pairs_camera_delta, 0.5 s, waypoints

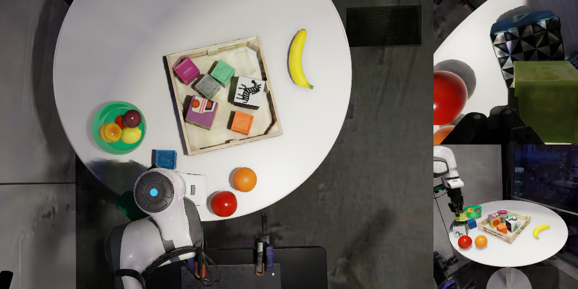R -110 108 1036, 0 7 100, -70 -71 5, 49. Camera 1200, 0 -8 -100

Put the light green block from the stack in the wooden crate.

position x=+101 y=-186 z=-25 rotation rx=-0.2 ry=-0.2 rz=-4.1 grip=-40
